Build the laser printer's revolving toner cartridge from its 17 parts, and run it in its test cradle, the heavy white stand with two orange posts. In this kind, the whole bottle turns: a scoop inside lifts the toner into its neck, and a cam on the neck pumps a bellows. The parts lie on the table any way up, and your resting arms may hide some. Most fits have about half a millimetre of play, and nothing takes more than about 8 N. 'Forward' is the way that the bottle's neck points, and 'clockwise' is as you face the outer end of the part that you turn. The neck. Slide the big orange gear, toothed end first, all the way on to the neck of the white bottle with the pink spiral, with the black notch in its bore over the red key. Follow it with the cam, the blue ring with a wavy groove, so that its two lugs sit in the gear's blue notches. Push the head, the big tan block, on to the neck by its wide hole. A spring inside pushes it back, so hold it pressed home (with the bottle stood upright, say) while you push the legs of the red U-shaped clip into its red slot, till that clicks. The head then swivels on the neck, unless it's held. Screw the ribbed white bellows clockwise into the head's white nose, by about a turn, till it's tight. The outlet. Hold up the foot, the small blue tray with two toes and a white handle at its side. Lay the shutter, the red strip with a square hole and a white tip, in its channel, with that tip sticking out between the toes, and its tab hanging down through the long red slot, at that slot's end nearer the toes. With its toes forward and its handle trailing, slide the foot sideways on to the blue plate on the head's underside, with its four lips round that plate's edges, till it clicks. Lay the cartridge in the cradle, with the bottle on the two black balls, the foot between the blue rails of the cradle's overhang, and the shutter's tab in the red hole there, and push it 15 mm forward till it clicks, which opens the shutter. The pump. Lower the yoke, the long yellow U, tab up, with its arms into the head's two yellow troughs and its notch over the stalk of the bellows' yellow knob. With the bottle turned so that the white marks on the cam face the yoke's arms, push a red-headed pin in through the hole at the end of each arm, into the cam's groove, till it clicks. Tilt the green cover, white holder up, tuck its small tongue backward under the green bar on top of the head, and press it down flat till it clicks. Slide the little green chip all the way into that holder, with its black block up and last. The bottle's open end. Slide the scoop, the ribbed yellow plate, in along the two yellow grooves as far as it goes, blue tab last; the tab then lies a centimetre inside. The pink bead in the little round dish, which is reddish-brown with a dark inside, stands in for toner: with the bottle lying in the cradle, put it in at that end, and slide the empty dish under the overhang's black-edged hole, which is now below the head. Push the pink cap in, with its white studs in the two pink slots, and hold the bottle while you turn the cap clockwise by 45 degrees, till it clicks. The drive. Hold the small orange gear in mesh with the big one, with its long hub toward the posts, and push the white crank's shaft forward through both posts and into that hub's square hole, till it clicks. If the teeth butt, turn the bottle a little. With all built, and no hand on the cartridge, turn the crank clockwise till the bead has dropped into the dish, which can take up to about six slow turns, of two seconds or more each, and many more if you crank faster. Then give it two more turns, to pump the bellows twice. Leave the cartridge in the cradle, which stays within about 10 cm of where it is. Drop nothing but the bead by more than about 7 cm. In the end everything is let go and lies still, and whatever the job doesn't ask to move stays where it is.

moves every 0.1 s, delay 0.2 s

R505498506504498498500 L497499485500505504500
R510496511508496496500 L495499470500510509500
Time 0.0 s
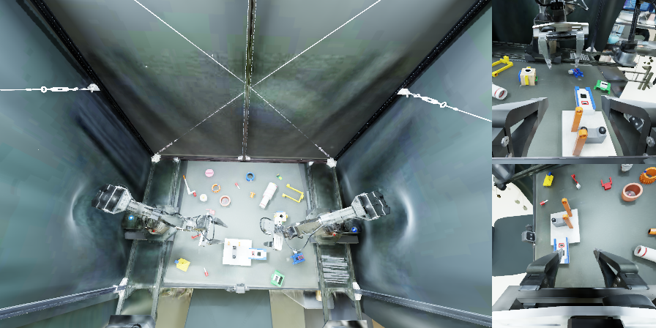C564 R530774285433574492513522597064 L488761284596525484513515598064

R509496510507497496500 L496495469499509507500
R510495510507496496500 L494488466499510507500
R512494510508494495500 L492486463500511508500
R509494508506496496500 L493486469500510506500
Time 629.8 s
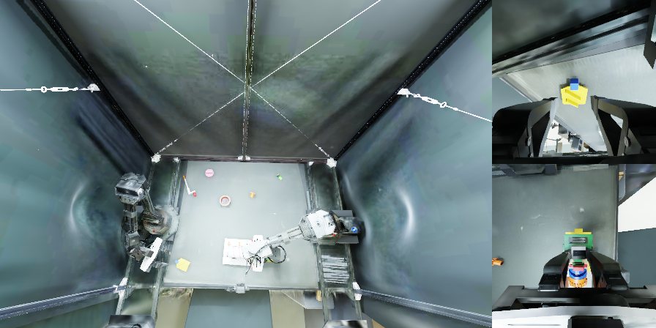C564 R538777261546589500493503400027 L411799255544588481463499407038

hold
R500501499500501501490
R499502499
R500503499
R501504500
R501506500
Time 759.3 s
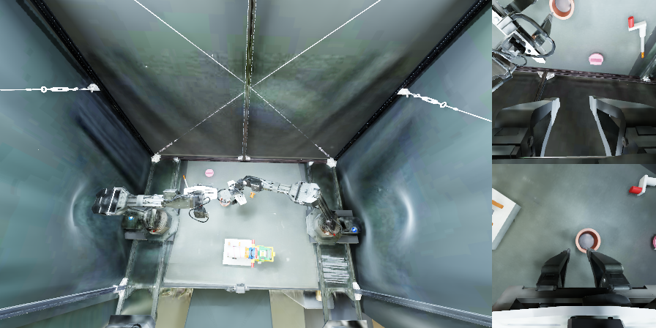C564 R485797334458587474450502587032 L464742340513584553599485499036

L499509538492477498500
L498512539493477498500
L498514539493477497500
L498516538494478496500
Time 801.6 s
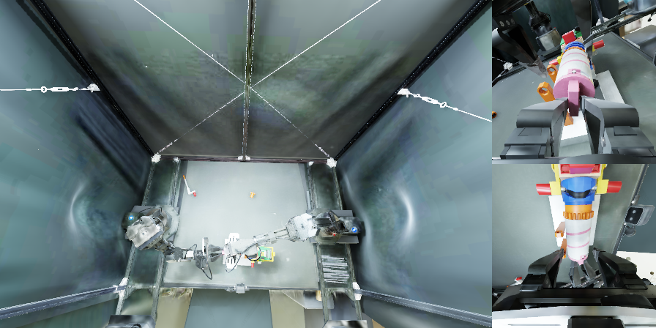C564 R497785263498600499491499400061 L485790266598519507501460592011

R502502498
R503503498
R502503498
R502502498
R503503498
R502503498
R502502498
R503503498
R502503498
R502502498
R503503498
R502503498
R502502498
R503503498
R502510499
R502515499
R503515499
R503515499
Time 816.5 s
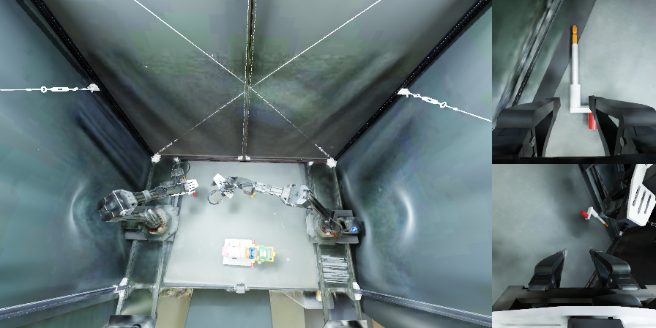C564 R462790350438578509441446560047 L421802354485593534409500460034

R496492503 L497511499
R496492503 L497509499
R496492503 L497506499
R497493503 L497505498
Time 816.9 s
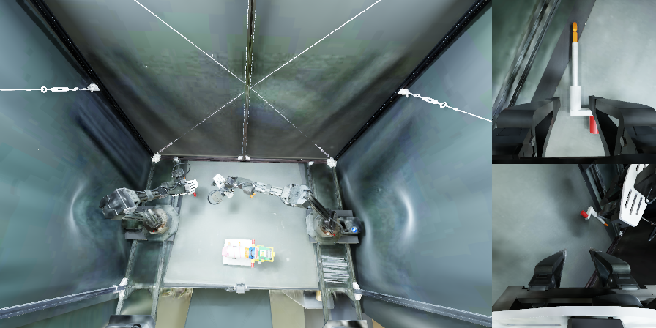C564 R461789350438578509442446560047 L421804354485593535408500460034

R498495501 L497504498
R498496501 L498504498
R499496501 L498504498
R499496501 L498503498
R499496501 L498503498
R499496501 L498503498
R499496501 L498503498
R499496501 L498503498
R499496500 L498503498
R499496501 L498503498
R499496500 L499503499
R499496500 L499502499
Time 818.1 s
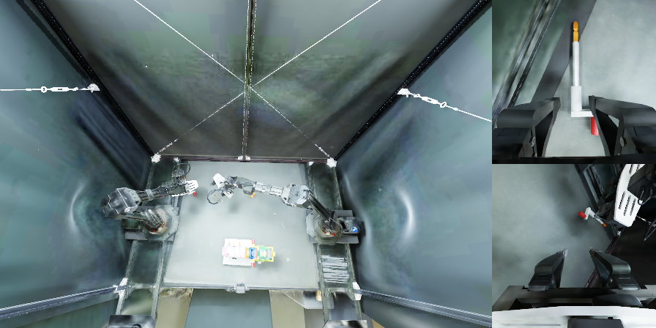C564 R461788351437577510443445561047 L420805354484593534409499460034

R499496500
R499496500
R499496500
R499496500
R499496500
R499497500
R499497501
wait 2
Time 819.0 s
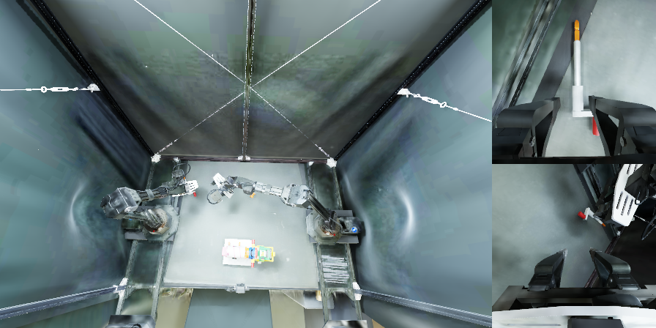C564 R461788351437577510443445561047 L420806354484593534408499460034

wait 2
L500503501
L500506501
L499508501
L499506501
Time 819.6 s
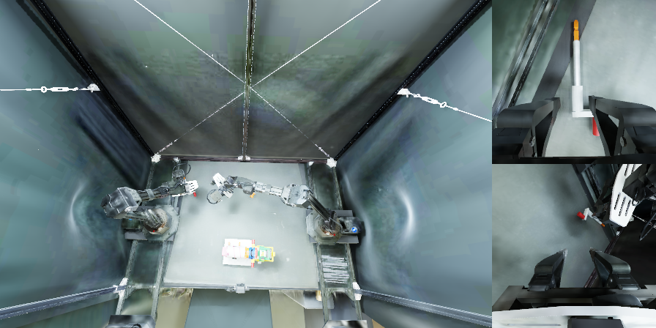C564 R460788351436577510443445561047 L420806354484593534408499461034

L499506501
L499507501
L499508501
L499508502
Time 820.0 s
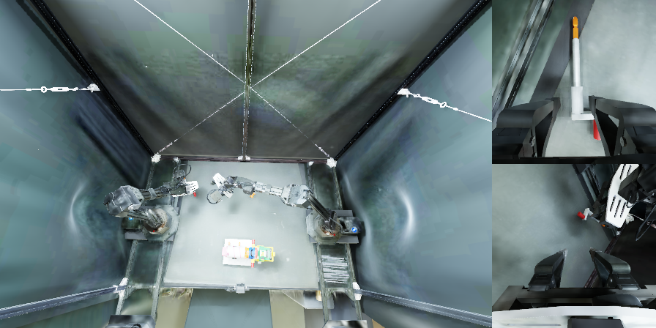C564 R460788351436577510443445561047 L420809354484593534408499461034

L499508501
L499506501
L499503500
hold
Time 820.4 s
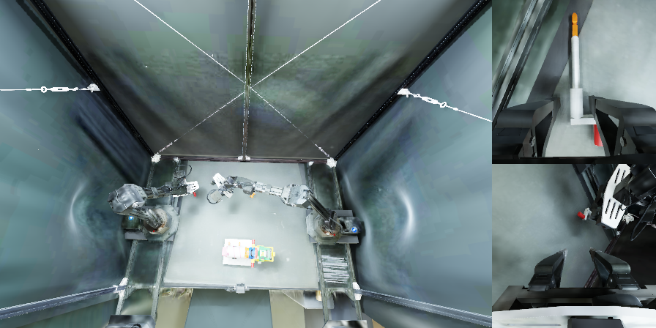C564 R460788351436577510443445561047 L421811355484593534408499461034

hold
hold
hold
hold
hold
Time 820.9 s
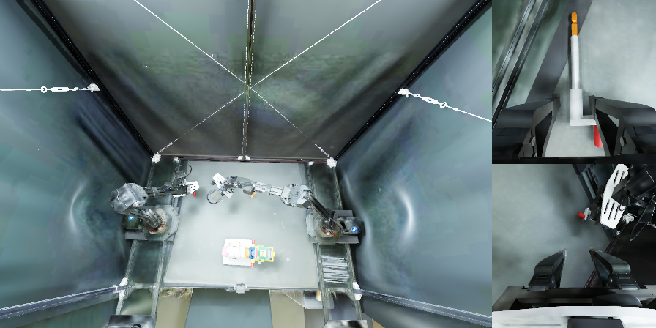C564 R460788351436577510443445561047 L421812355484593534408499461034

hold
hold
L500500500500499500466
L500500500500499500466
L500500500500500500481
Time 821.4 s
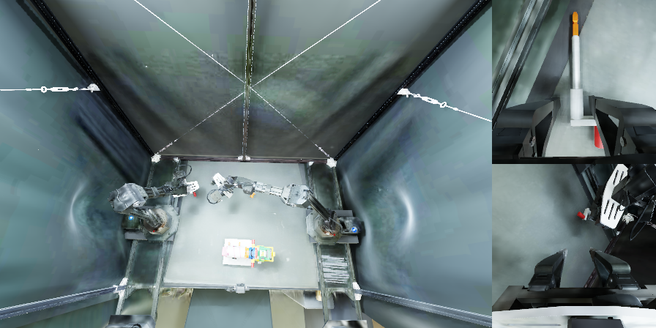C564 R460788351436577510443445561047 L420812355484593534408499460026

L500500500500500500486
L500500500500500500486
L500500500500500500486
hold
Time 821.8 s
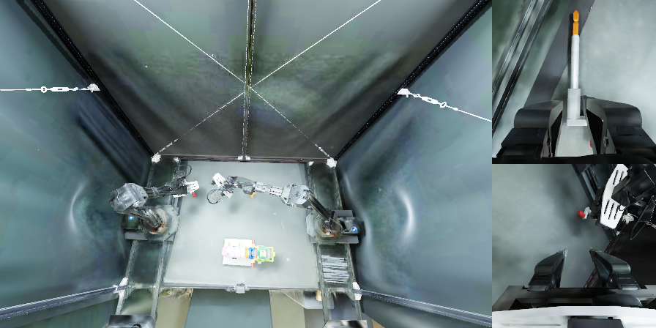C564 R460788351436577510443445561047 L420812355484593534408499460014

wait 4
R510503498500497494500 L501485499500501500490
R519506498500496489500 L502470498500502500490
R524507497501495487500 L505462499500503499490
R532507499501494485500 L513472495500510498490
R540507498501493482500 L519483489500517498490
R534509499500495485500 L519490491501515498490
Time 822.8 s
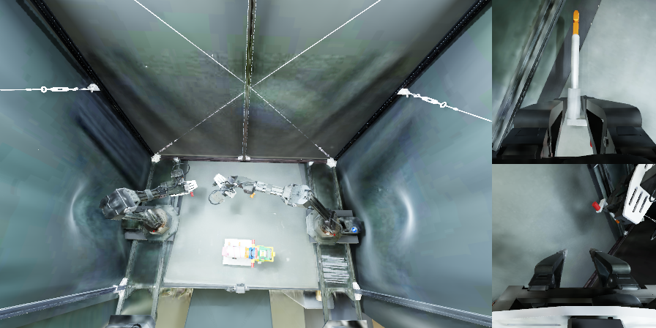C564 R466789349445583507435452558047 L419804353483593533408497462014

R536508498500495485500 L517494490501515499490
R541508497500494484500 L515496488500516499490
R540507498500494484500 L514497487500516499490
R542506498500494484500 L515497486500516499490
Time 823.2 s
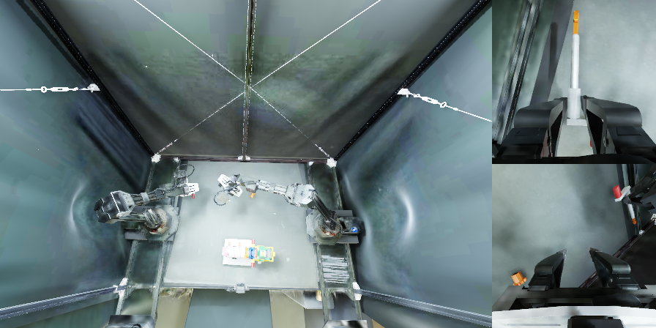C564 R477790348459591504424463553047 L424801350490593535403498477014

R546507497500494483500 L515496486500517499490
R544506496500494484500 L514496486500517499490
R545506496499494483500 L515496484500518499490
R547506495499493481500 L516496482501519499490
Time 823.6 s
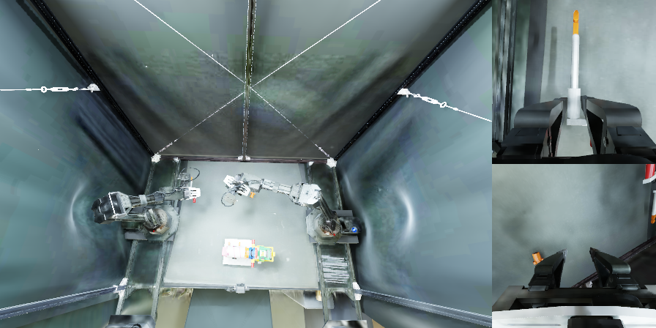C564 R490790347475597503415476548047 L428800345497593536400498496014

R539507496499494483500 L513497484501516499490
R537516497499495487500 L513496484500516499490
R539524497499496489500 L513496484500517499490
R537526498499497490500 L512496484500516499490
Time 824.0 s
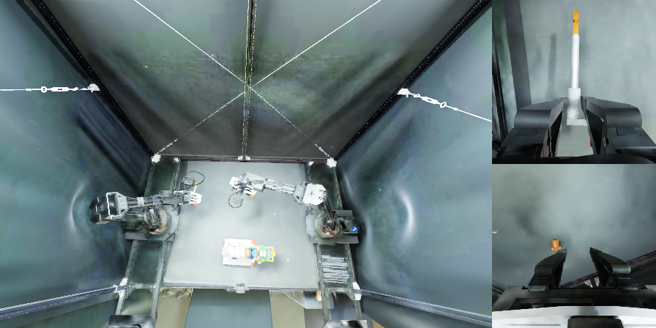C564 R503790345491600501410491542047 L432799340504593536401499515014

R535529499499498493500 L514495480501518499490
R534533498499498495500 L515494476501521499490
R525525499499499497500 L516494473500524499490
R516517499499499497500 L515493472500525499490
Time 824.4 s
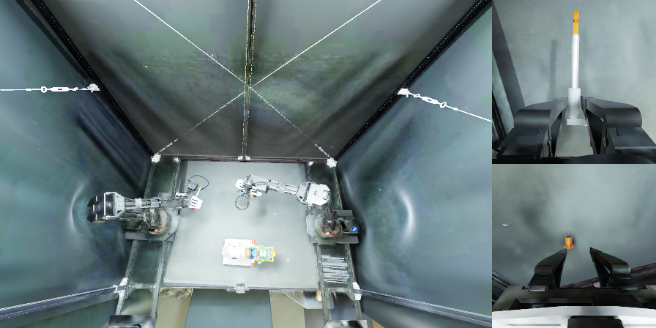C564 R514796345498600501408498540047 L436798334511593535406499533014

R510511498499498497500 L514493471500524499490
R509510497499498496500 L513492469500524499490
R508509498499499497500 L513492468500524499490
R508509498499499497500 L511491467500524499490
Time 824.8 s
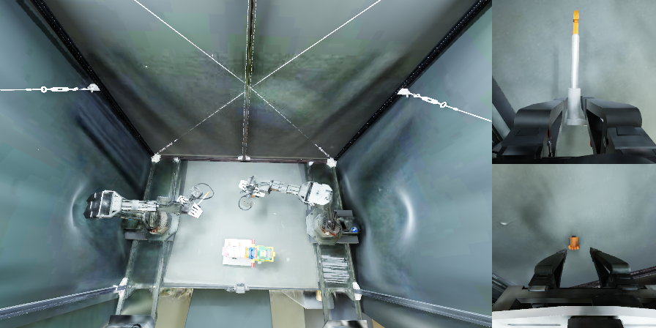C564 R517799345498600501408497540047 L441796325521593530419499558014

R508510497499499496500 L511490466500524499490
R509510497498499496500 L511489465500524498490
R508510497499499496500 L512487464500524498490
R508510498499499496500 L512486463500524497490
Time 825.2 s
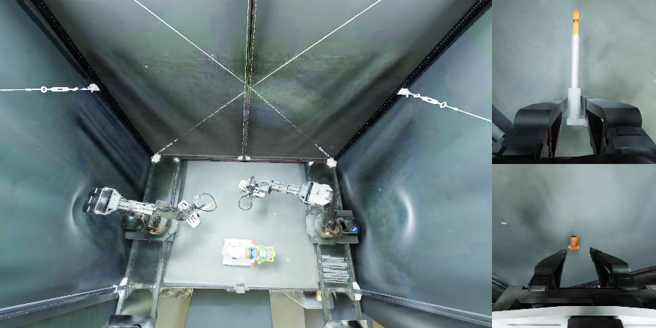C564 R517799345497600502408497540047 L443795313528593524438499578014

R508510498499499496500 L511485460500524497490
R508510498498499497500 L510485459499524497490
R508510497498499497500 L510484457499524497490
R508510498499499496500 L509484456499524497490
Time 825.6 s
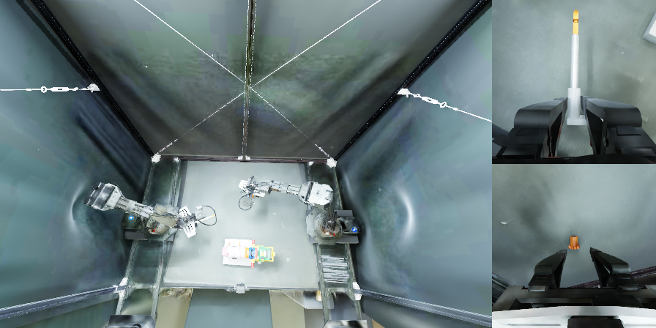C564 R517799345498600502408497540047 L445792301533593515461498592014

R507510498499499497500 L509486457500522497490
R508510498499499496500 L509489461500518498490
R508510498499499496500 L509491467500515498490
R508510498499499496500 L509492474499512498490
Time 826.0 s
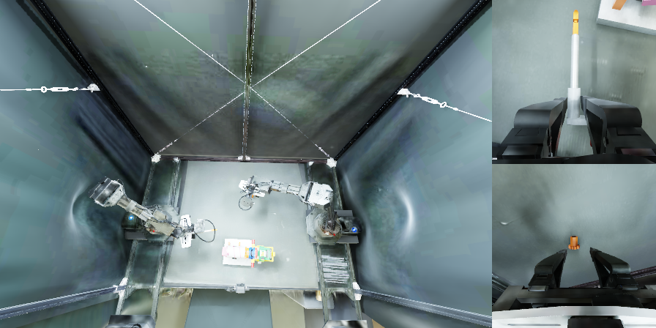C564 R517799345497600502408497540047 L446789288537593506486499599014

R508510498499499496500 L512494480499508497490
R508510497498499497500 L515496484499505497490
R508510497498499497500 L516496486499505497490
R507510497499499497500 L515496487499504498490
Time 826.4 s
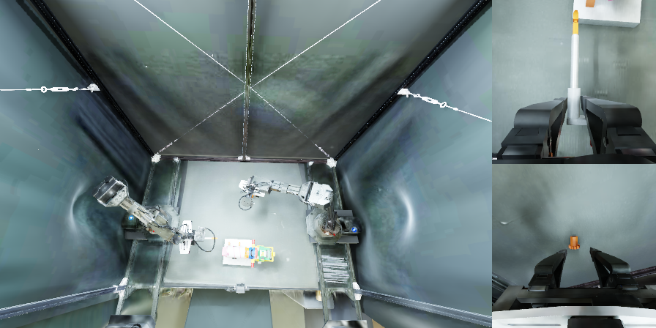C564 R517799345498600502408497540047 L448789281537593503497498600014

R507510498499499497500 L514495488499504498490
R508510498499499496500 L513496488499504498490
R508510497499499496500 L514496488499504497490
R508510498499499496500 L512495489499503497490
